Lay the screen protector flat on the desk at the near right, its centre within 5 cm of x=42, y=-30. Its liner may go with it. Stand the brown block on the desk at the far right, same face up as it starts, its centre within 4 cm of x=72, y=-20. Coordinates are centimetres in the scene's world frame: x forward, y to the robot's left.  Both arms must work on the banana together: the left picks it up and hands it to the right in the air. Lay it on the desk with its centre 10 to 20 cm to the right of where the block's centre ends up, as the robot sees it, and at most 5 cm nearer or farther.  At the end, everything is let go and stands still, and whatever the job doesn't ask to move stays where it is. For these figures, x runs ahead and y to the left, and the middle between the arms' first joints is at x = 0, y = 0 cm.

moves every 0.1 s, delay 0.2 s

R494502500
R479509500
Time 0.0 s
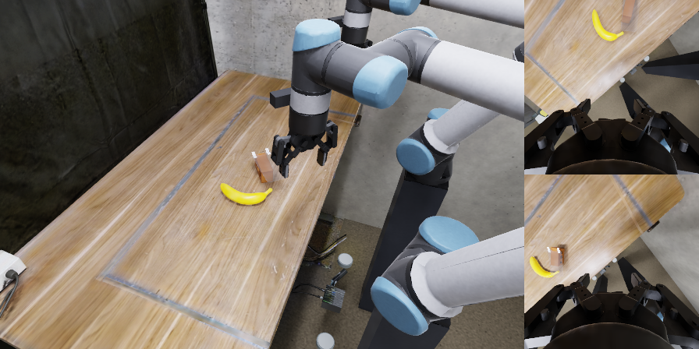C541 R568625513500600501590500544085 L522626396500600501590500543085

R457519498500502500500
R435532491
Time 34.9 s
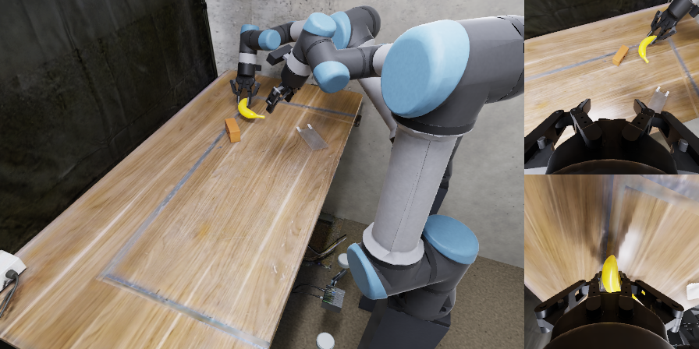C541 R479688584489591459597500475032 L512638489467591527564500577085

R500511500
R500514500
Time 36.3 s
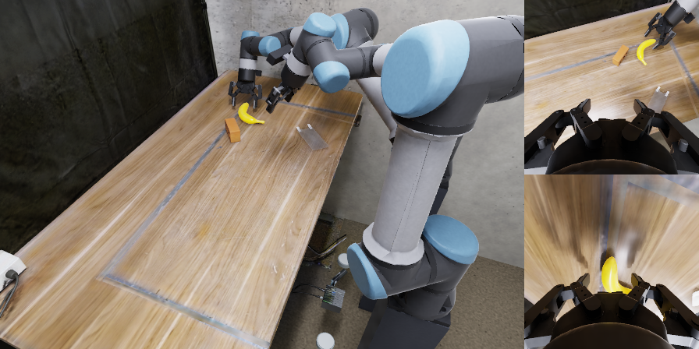C541 R480694584489591459597500475085 L512638489467591527564500577085

R502483508
R501481508
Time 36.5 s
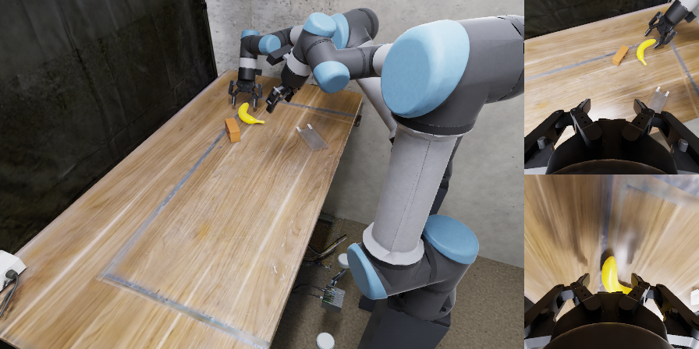C541 R480693584489590459597500475085 L512638489467591527564500577085

R501483507
R500482507
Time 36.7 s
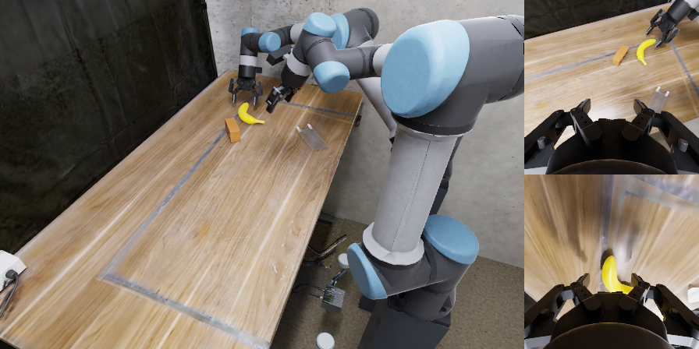C541 R480691585490590459597500475085 L512638489467591527564500577085

R501481508
R501478509
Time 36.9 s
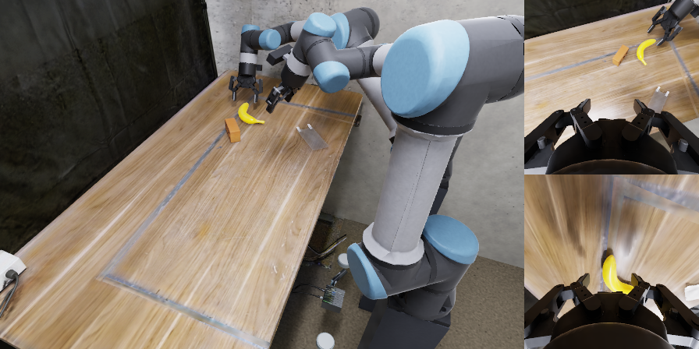C541 R480689586490590458597500475085 L512638489467591527564500577085

R502478509
R501478509
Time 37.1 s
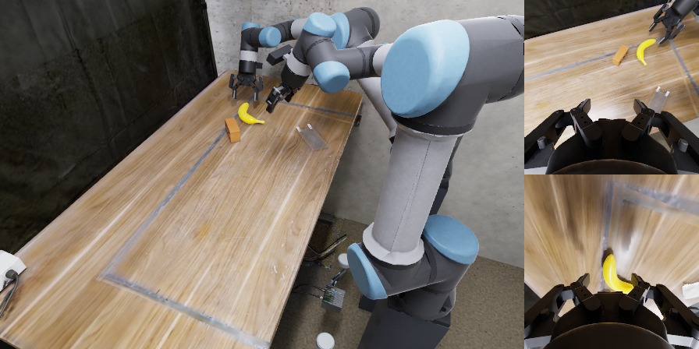C541 R481686587490590458597499475085 L512638489467591527564500577085

R501482508
R500487505
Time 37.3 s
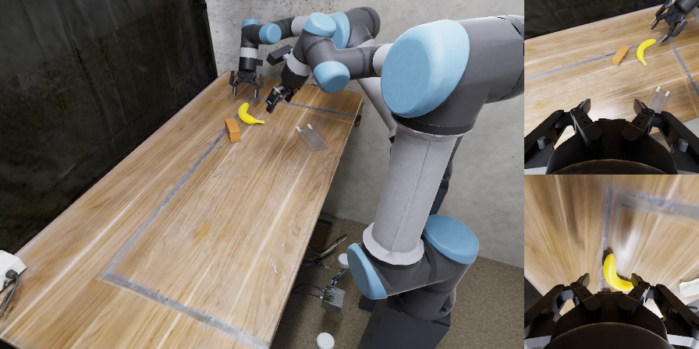C541 R481684589490590458597499475085 L512638489467591527564500577085

R500493502
R500493502
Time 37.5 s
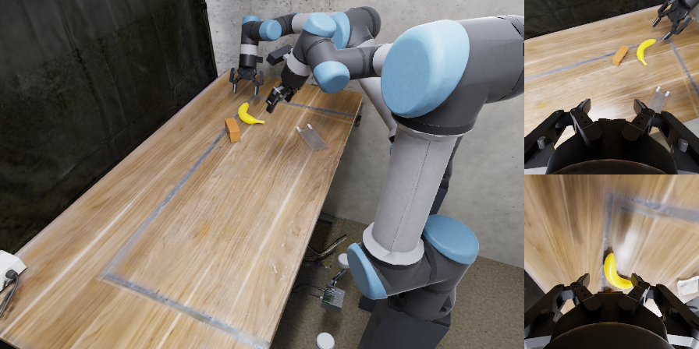C541 R481681590490590458597500475085 L512638489467591527564500577085

R500493502
R500495501
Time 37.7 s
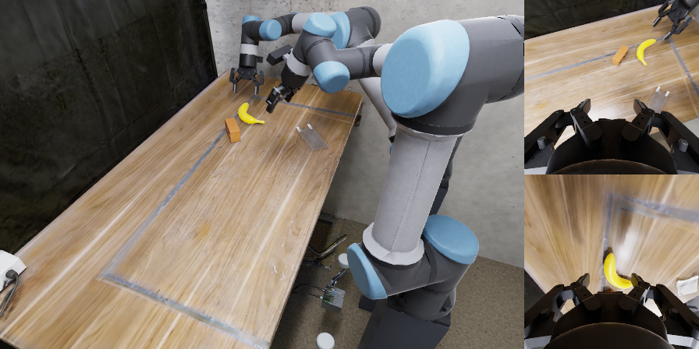C541 R481681590490590459597500475085 L512638489467591527564500577085

R500498500
hold
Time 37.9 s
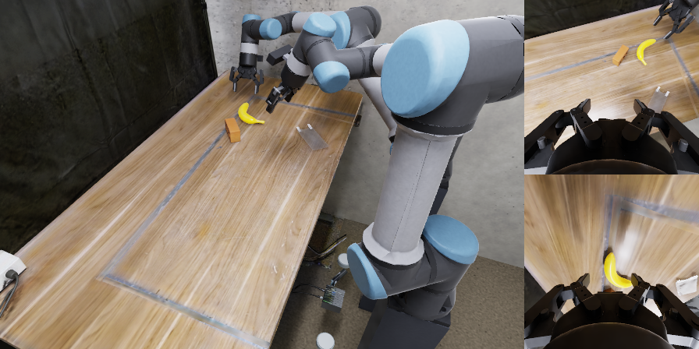C541 R481680590489591459597500475085 L512638489467591527564500577085

hold
hold
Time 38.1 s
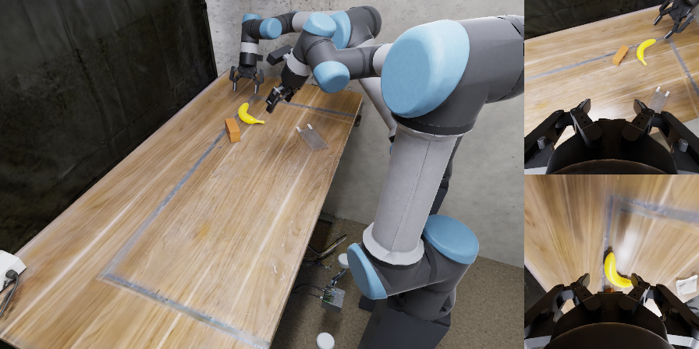C541 R481680590489591459597500475085 L512638489467591527564500577085

hold
hold
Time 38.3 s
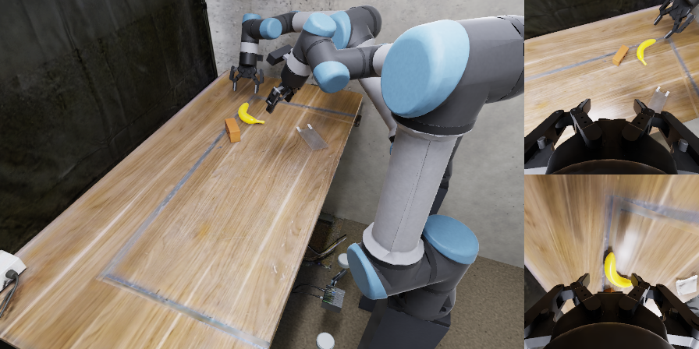C541 R481680590489591459597500475085 L512638489467591527564500577085

hold
hold
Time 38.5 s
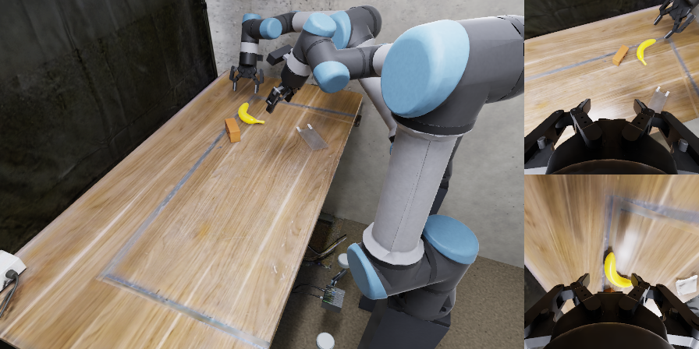C541 R481680590489591459597500475085 L512638489467591527564500577085

hold
hold
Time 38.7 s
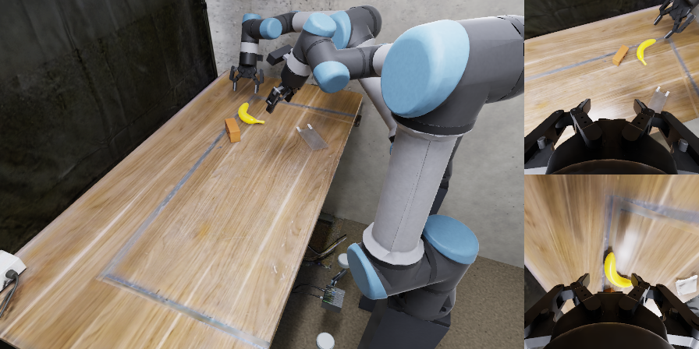C541 R481680590489591459597500475085 L512638489467591527564500577085

hold
hold
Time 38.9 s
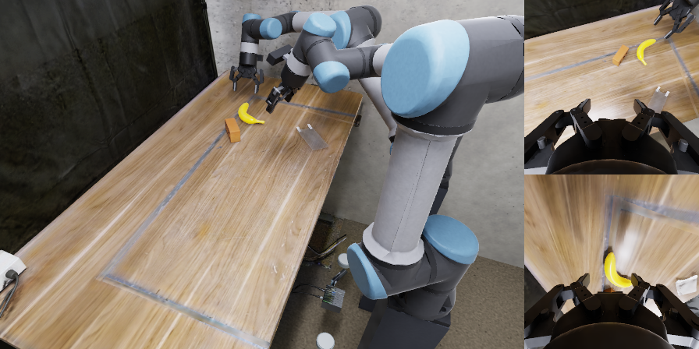C541 R481680590489591459597500475085 L512638489467591527564500577085

hold
hold
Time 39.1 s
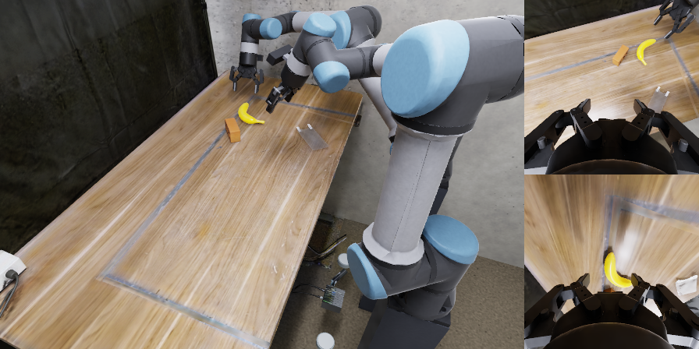C541 R481680590489591459597500475085 L512638489467591527564500577085

hold
hold
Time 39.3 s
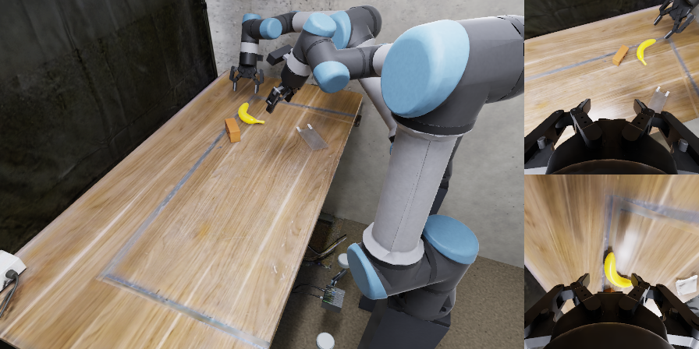C541 R481680590489591459597500475085 L512638489467591527564500577085

done
